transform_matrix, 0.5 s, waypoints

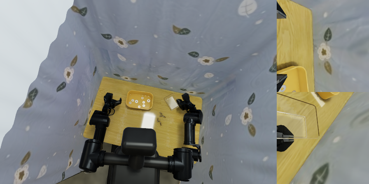R 486 -340 78, 55 38 -74, 54 -84 -2, 3. L 458 219 161, 80 -15 -58, -18 -98 1, 107. Camera 64 6 1420, 34 1 -94, 8 -100 2
right matrix: 0.629 0.544 0.555 0.486 0.394 -0.839 0.376 -0.340 0.670 -0.018 -0.742 0.078; gripper: 0.003
left matrix: 0.568 -0.184 0.802 0.458 -0.102 -0.983 -0.154 0.219 0.817 0.006 -0.577 0.161; gripper: 0.107

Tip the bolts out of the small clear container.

right matrix: 0.701 0.497 0.512 0.485 0.274 -0.850 0.450 -0.343 0.659 -0.175 -0.732 0.057; gripper: 0.000
